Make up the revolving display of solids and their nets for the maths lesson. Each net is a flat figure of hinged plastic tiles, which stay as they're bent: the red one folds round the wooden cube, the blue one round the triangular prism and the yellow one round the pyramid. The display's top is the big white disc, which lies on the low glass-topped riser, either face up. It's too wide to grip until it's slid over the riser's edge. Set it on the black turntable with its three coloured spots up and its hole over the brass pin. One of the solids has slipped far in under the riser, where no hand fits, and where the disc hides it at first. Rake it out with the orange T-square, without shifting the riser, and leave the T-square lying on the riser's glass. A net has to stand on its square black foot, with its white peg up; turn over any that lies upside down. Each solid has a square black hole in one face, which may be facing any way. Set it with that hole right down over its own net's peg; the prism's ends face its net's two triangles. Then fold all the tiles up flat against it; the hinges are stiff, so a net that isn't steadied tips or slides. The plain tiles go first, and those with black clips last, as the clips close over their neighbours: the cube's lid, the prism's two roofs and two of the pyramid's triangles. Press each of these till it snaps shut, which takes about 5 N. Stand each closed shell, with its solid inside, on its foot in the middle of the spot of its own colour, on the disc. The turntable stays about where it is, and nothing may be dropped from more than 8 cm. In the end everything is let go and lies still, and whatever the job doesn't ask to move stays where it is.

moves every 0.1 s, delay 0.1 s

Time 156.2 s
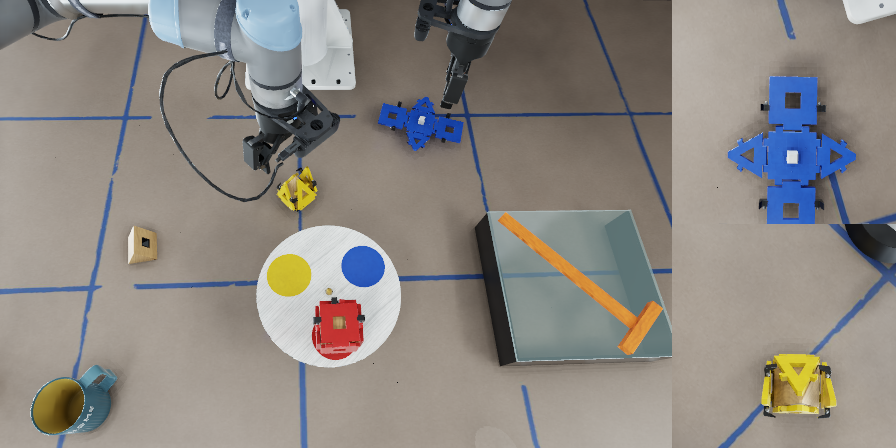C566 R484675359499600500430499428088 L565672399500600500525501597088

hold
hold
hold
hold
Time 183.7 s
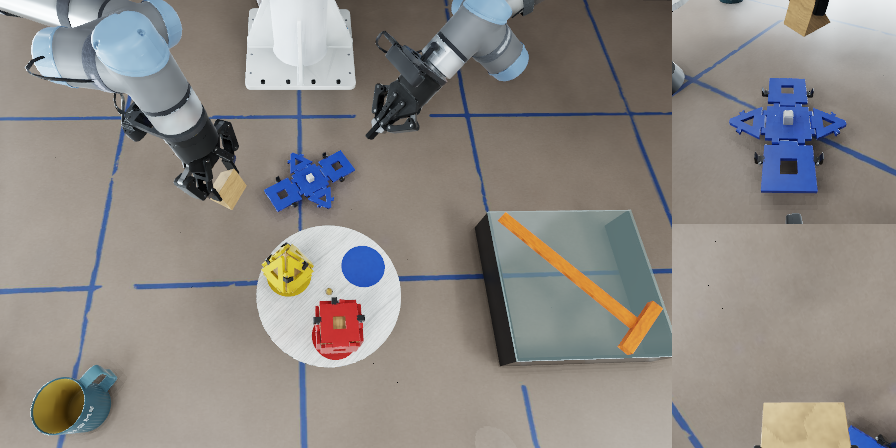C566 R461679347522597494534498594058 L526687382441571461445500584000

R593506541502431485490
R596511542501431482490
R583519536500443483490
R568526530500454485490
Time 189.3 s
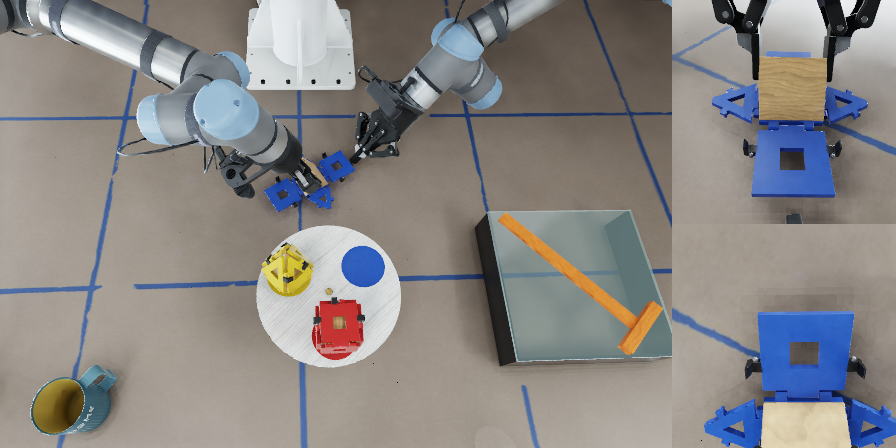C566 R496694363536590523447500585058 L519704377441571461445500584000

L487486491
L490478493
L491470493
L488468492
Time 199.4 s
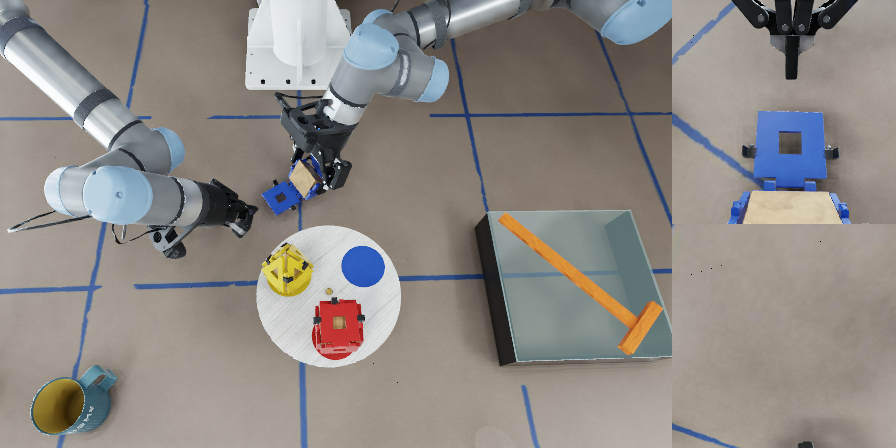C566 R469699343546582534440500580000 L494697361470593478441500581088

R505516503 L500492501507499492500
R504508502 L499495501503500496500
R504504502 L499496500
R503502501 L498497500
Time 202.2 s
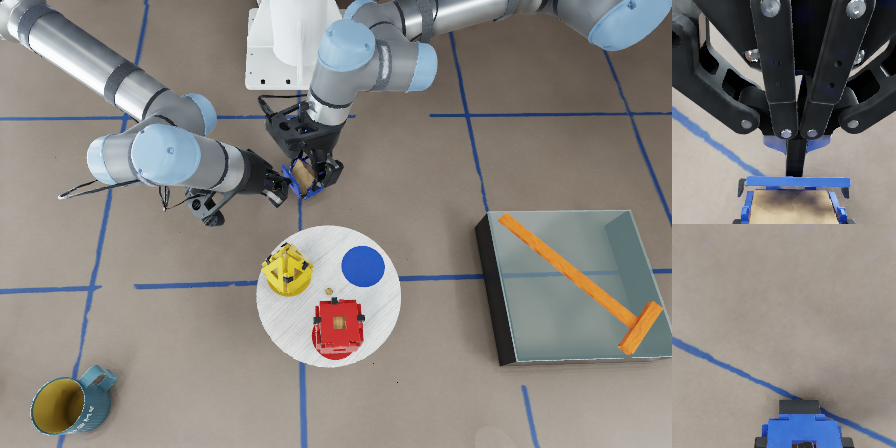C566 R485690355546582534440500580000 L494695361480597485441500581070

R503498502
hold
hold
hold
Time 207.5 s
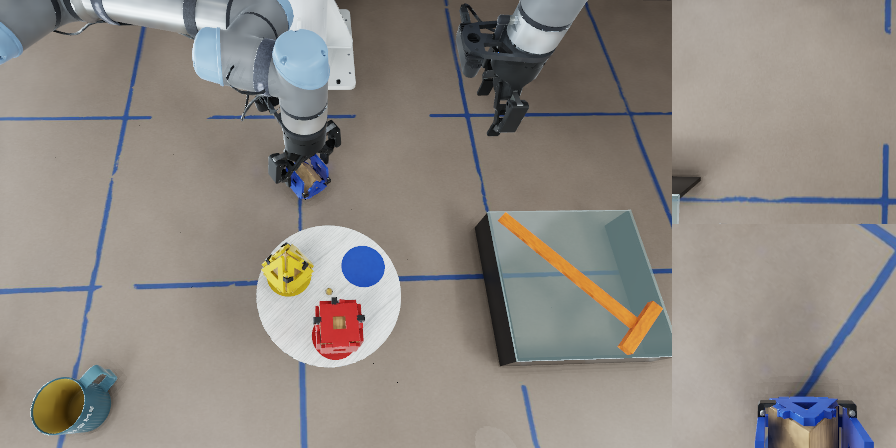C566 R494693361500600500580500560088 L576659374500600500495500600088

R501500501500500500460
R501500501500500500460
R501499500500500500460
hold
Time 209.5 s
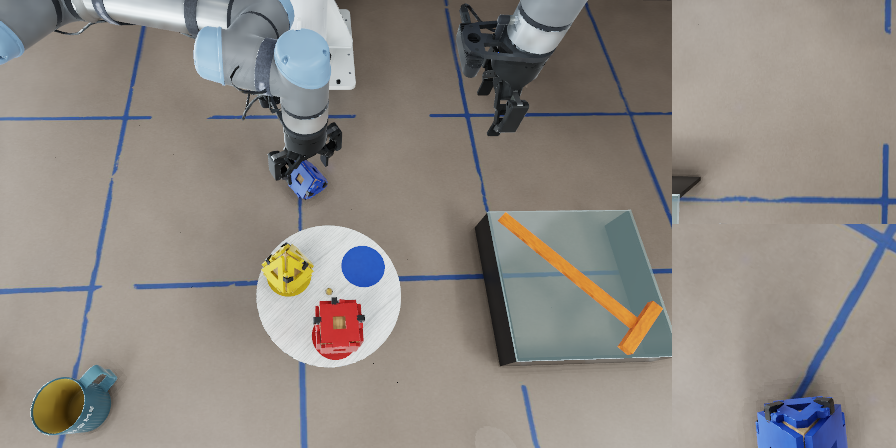C566 R494693362500600500588500547084 L576659374500600500495500600088

R500494499499587500500
R500494499499591500500
R499498499499593500500
R499501499500595500500
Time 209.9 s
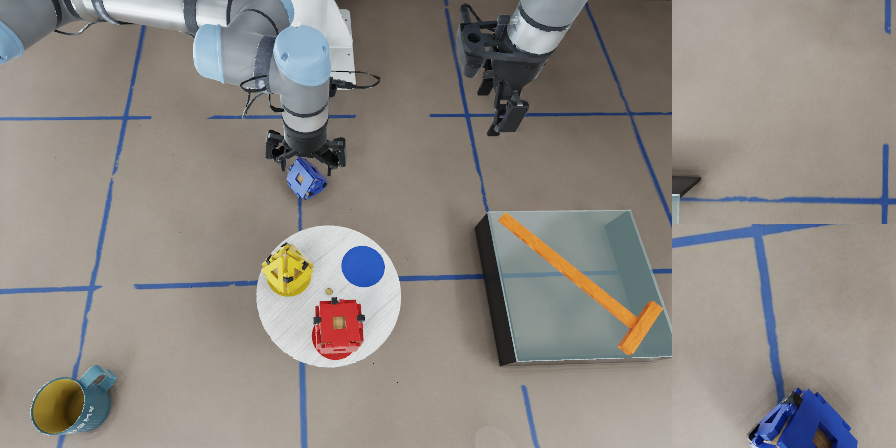C566 R494692362500600500598500482088 L576659374500600500495500600088

R499503499500575500500
R499503499500554500500
R498503499500535500500
R498503499500519500500
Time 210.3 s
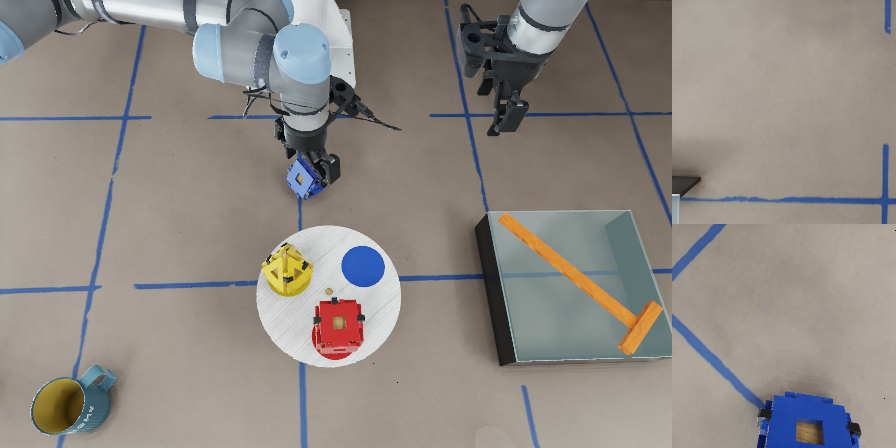C566 R495691362500600500569500428088 L576659374500600500495500600088

R498503499500509500500
R497503499500504500500
R497503499
R497503499
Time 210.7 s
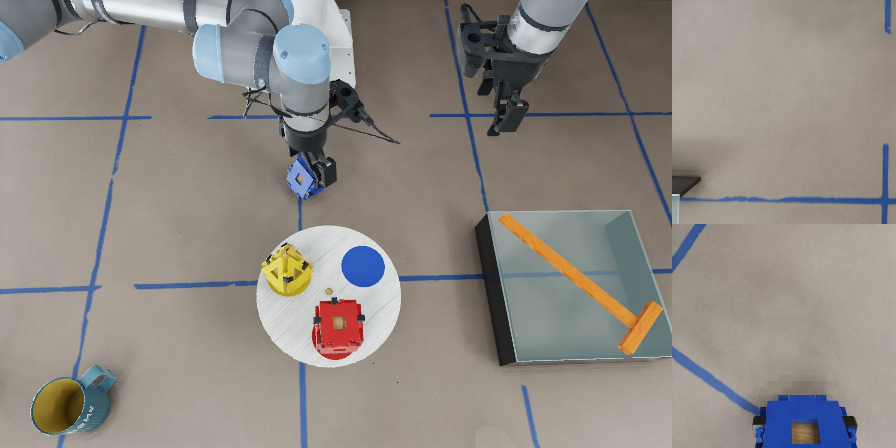C566 R495692362500600500560500420088 L576659374500600500495500600088

R498502499
R498501500
hold
hold
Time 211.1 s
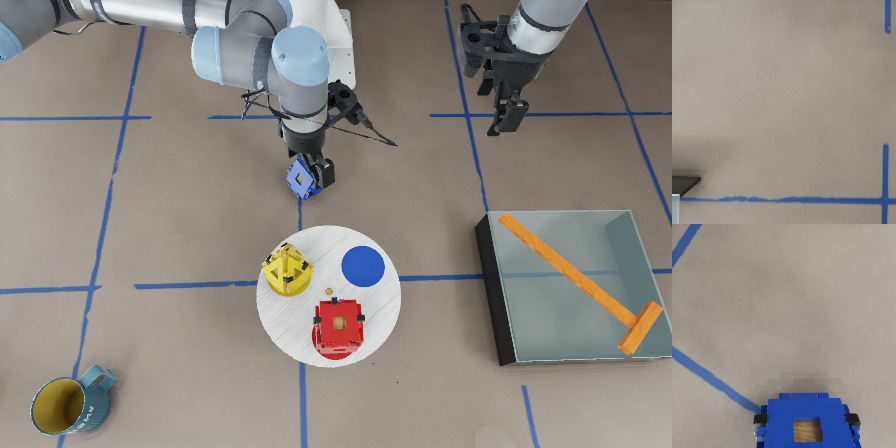C566 R494692362500600500560500420088 L576659374500600500495500600088

hold
hold
hold
hold
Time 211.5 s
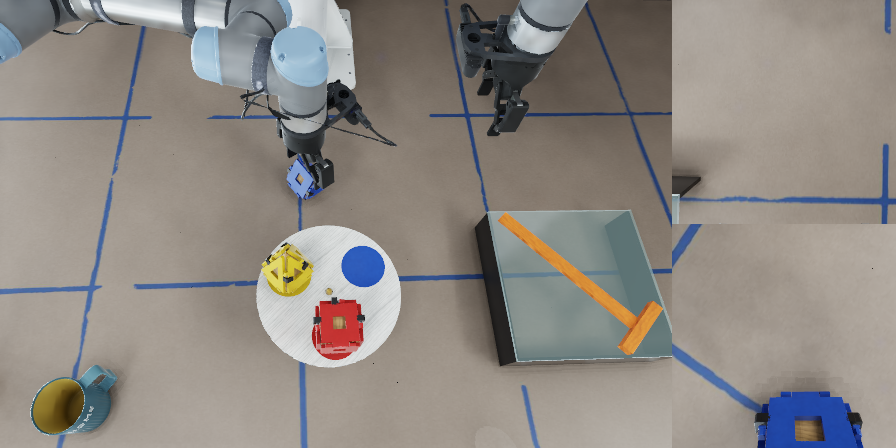C566 R494692362500600500560500420088 L576659374500600500495500600088

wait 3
R501500500500500500460
R501500500500500500460
R501500500500500500460
hold
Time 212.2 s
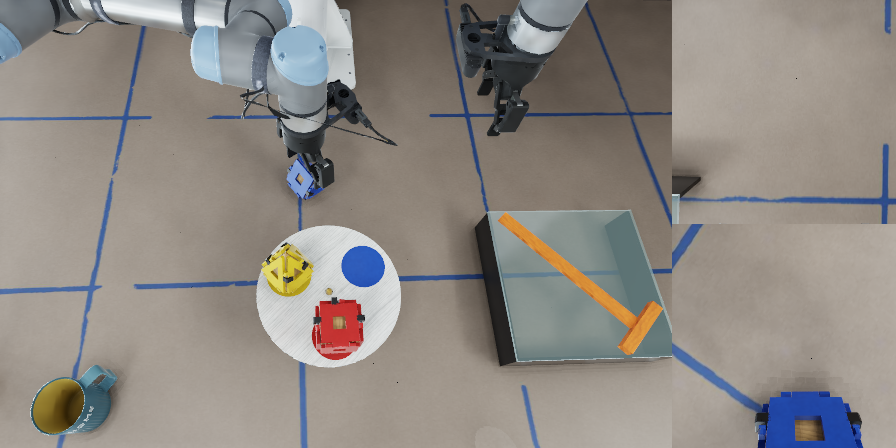C566 R494692362500600500560500420080 L576659374500600500495500600088

R501500500500500500460
R501500500500500500460
R501482500500500500460
R500464499500500500460
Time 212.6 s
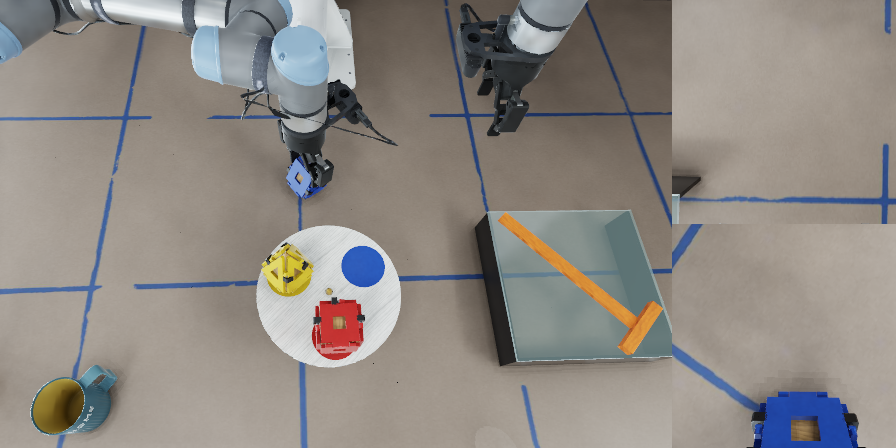C566 R494692362500600500560500420069 L576659374500600500495500600088

R503444493
R506429486
R509419476
R513413468
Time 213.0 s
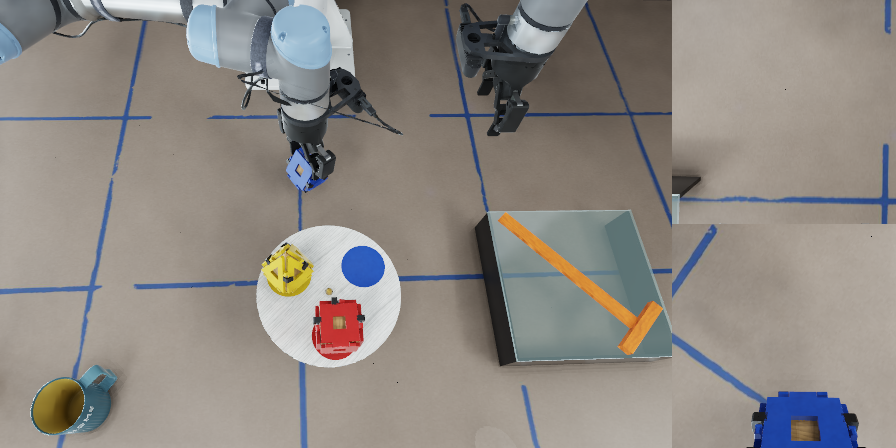C566 R495681360500600500560500420069 L576659374500600500495500600088

R515414461
R518416456
R521425448
R524435440
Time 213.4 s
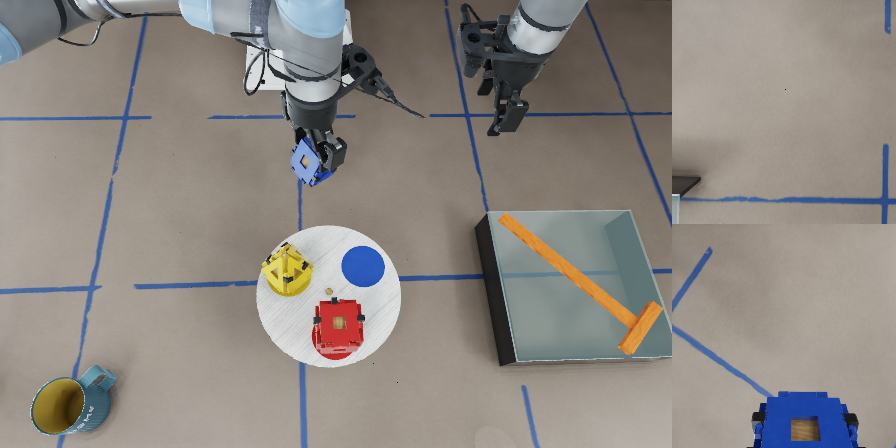C566 R498661352500600500560500420069 L576659374500600500495500600088

R528452430
R531467421
R534480414
R536489408
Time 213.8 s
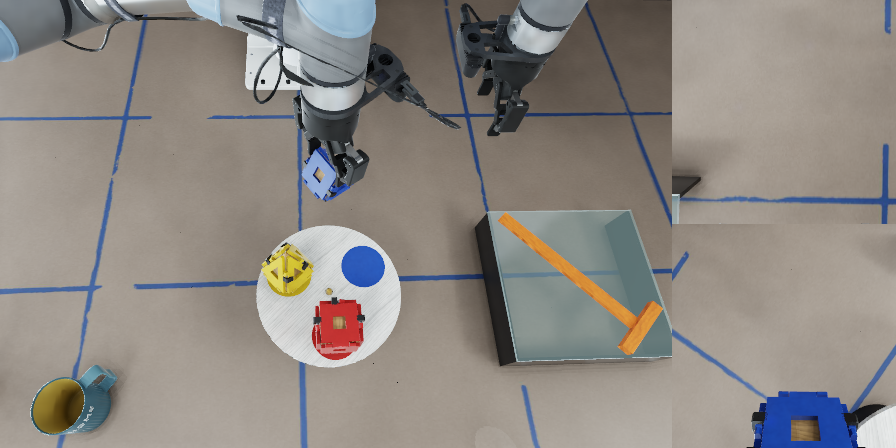C566 R505649336500600500560500420069 L576659374500600500495500600088

R538495405
R538498403
R529499426
R519498449
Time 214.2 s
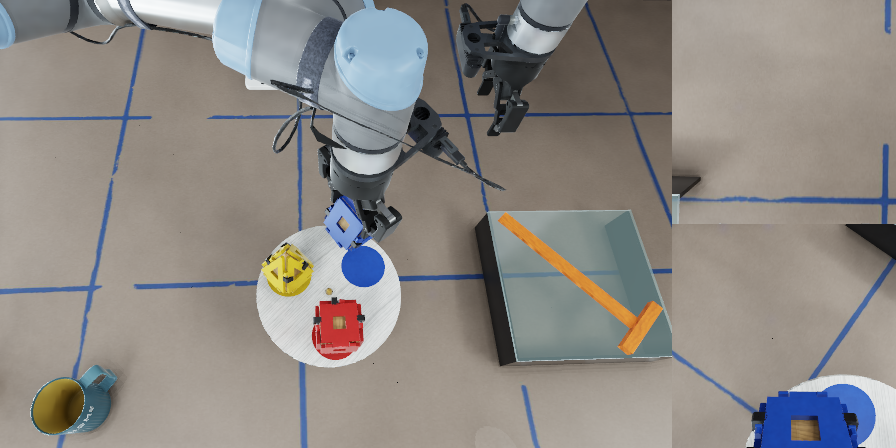C566 R514648313500600500560500420069 L576659374500600500495500600088

R510498471
R504498485
R502498492
R501498496
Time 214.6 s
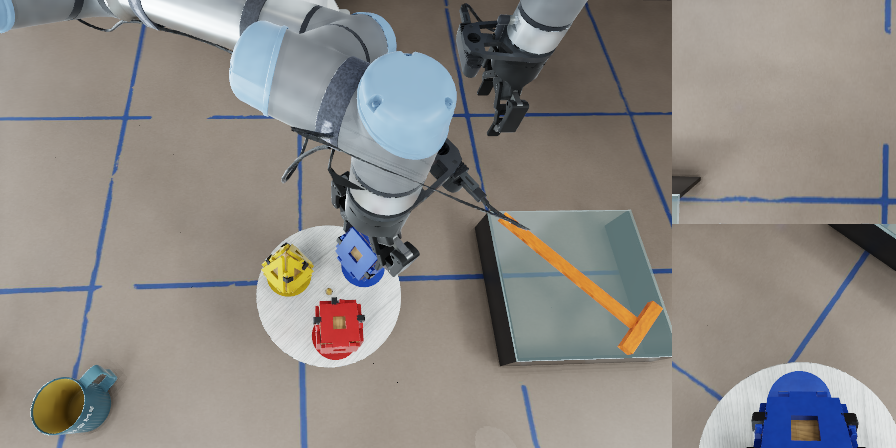C566 R518648304500600500560500420069 L576659374500600500495500600088

R500498498
hold
hold
hold
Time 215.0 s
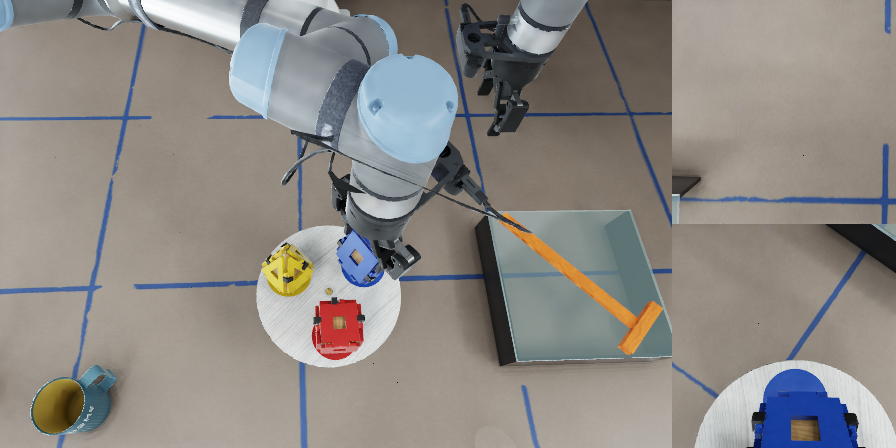C566 R518647303500600500560500420069 L576659374500600500495500600088

hold
hold
R499502501
R499503500
R498503500
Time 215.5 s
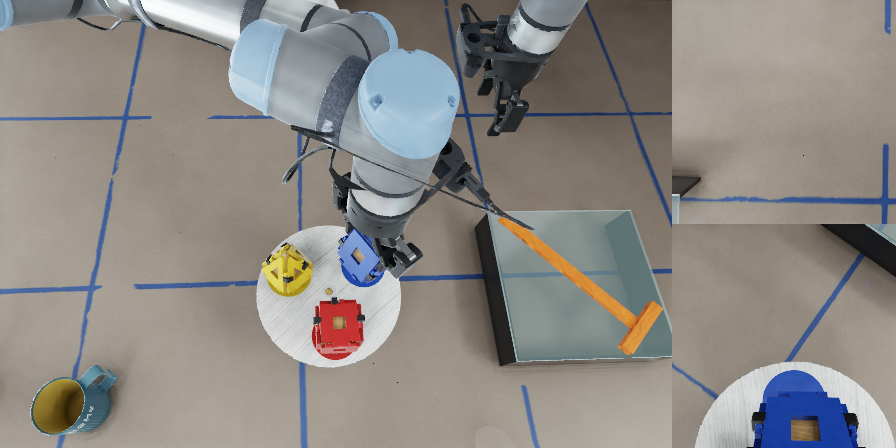C566 R518646303501600500560500420069 L576659374500600500495500600088

R499503500
R499503500
R499502500
hold
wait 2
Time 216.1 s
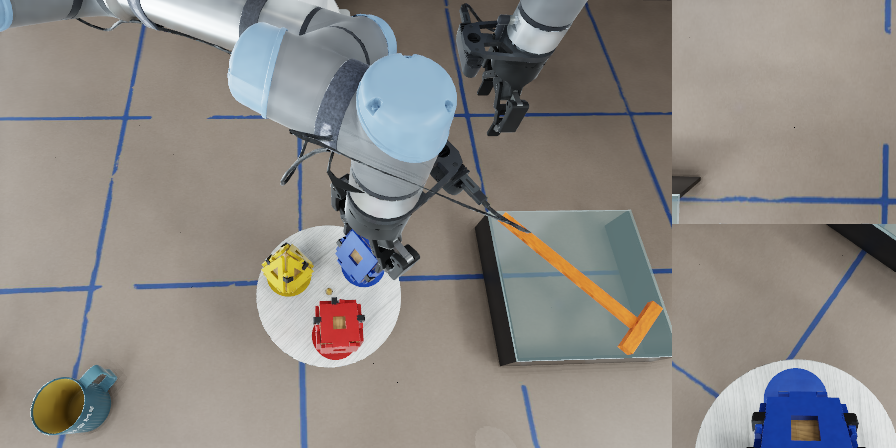C566 R518647303500600500560500420069 L576659374500600500495500600088

hold
R505504504
R508509507
R508515507
R507519505
R505519503
R503518502
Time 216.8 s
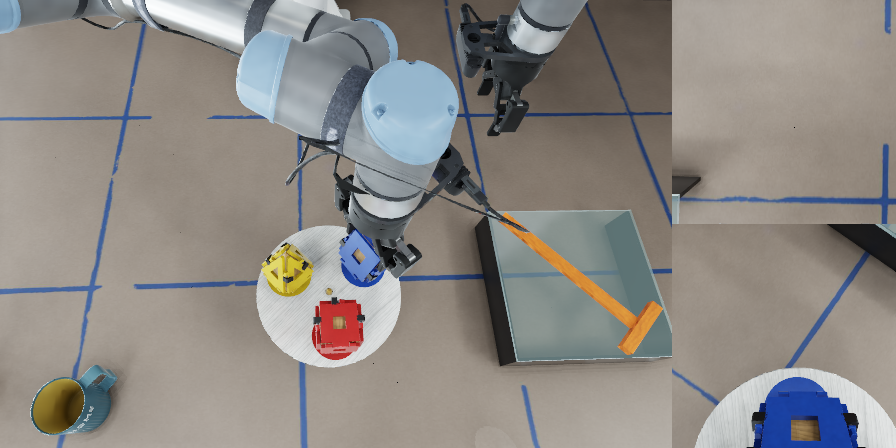C566 R519651305500600500560500420069 L576659374500600500495500600088

R501513501
R500509500
R500505500
R500503500
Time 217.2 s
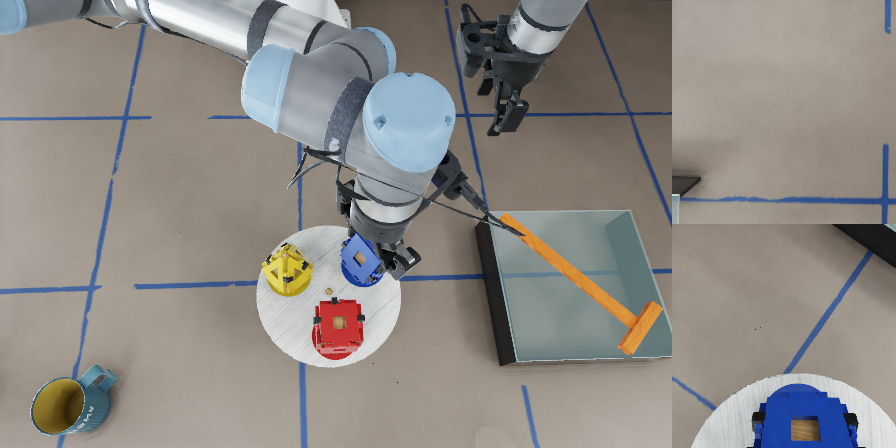C566 R520654305500600500560500420069 L576659374500600500495500600088

hold
hold
hold
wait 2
R500499500500500500520
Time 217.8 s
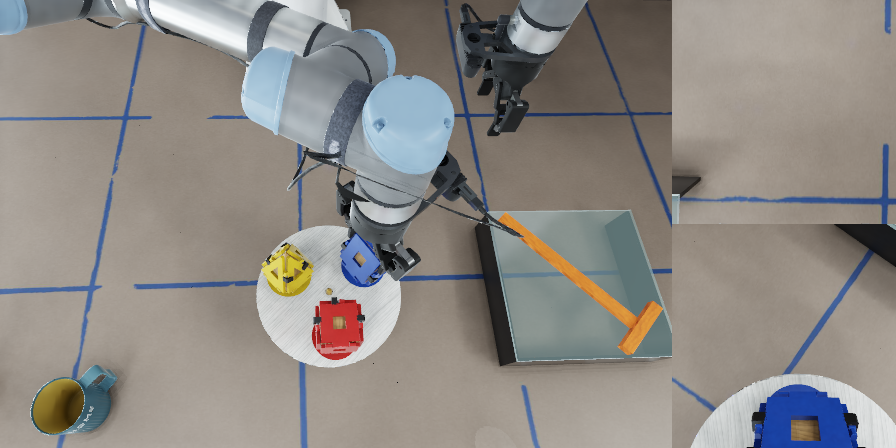C566 R520655305500600500560500420069 L576659374500600500495500600088

R500499500500500500520
R500499500500500500520
R500499500500500500520
R500481500500500500515
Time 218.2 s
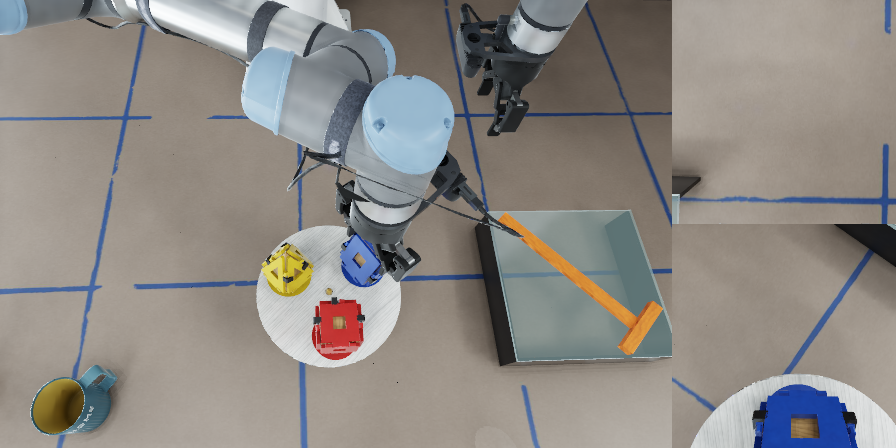C566 R520655305500600500560500420081 L576659374500600500495500600088

R500463500
R494451502
R488442503
R468450512
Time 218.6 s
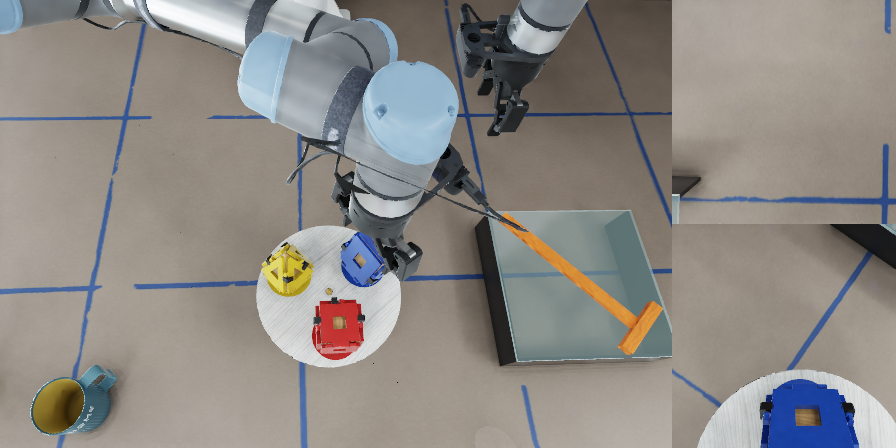C566 R519649306500600500560500420088 L576659374500600500495500600088

R446461519
R424476526
R411484531
R404488534
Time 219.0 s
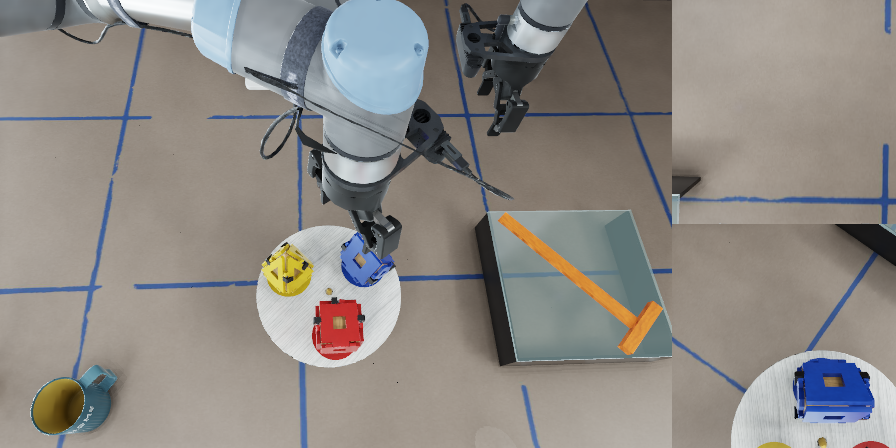C566 R508639310500600500560500420088 L576659374500600500495500600088

R400491536
R399492537
R398492537
R398492537
